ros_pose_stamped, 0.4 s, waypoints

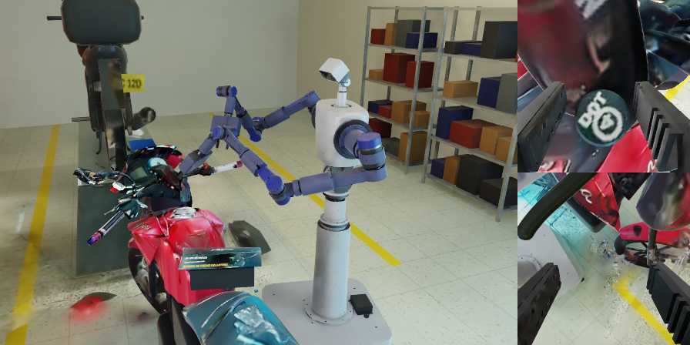R 485 -257 1144, 23 39 -89, 85 -53 -1, 50. L 673 8 1098, 55 -35 -76, -53 -85 0, 37. Base. Head 15 45. Camera 583 1928 1800, -12 -93 -34, -99 13 0
right_pose: {position: {x: 0.4855, y: -0.2567, z: 1.1444}, orientation: {x: -0.850, y: -0.472, z: -0.202, w: 0.117}}
right_gripper: {position: 0.0497}
left_pose: {position: {x: 0.6731, y: 0.0077, z: 1.0981}, orientation: {x: 0.901, y: -0.258, z: 0.334, w: 0.098}}
left_gripper: {position: 0.0372}
base: {forward: 0.0000, left: 0.0000, turn_left: 0.000}
head: {pan: 0.260, tilt: 0.778}

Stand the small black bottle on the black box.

right_pose: {position: {x: 0.4853, y: -0.2569, z: 1.1443}, orientation: {x: -0.850, y: -0.472, z: -0.201, w: 0.117}}
left_pose: {position: {x: 0.6728, y: 0.0081, z: 1.0981}, orientation: {x: 0.901, y: -0.258, z: 0.334, w: 0.098}}
left_gripper: {position: 0.0212}
head: {pan: 0.257, tilt: 0.777}
